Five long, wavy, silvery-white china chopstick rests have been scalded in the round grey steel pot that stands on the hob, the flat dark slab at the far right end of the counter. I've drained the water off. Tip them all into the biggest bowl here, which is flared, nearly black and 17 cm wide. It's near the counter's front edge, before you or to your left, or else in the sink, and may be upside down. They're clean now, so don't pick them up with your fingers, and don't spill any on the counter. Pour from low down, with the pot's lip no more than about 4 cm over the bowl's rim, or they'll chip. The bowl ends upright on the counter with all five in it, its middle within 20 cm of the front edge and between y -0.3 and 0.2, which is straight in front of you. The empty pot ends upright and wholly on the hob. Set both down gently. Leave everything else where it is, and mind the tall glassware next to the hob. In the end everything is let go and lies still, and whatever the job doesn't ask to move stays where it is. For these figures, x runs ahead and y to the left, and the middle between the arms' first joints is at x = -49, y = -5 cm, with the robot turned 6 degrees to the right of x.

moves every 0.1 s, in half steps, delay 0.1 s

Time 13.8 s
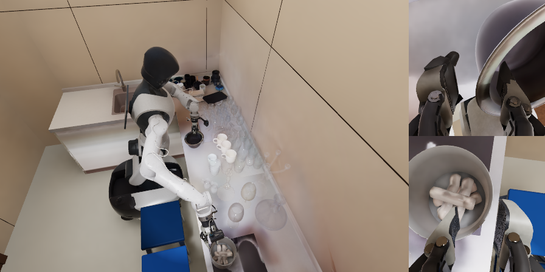C547 R513794328528563427408497462041e433724408 L484830559500594465499465406039e431769644

R503506488500504500500 Le507490506
R503504486500504500500 Le507490506
R503504488498506498500
R504502493
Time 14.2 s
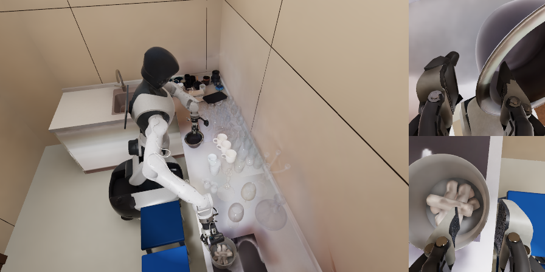C547 R513795325526562426406498465041e436725408 L484830559500594465499465406039e431768645

hold
hold
hold
hold
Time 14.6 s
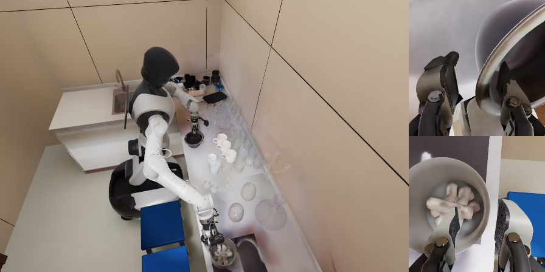C547 R513795325525561425406498466041e436726408 L484830559500594465499465406039e431768645

hold
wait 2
R498508489 L501472513
R498516479 L503444523498500498500
R495522474 L510430529
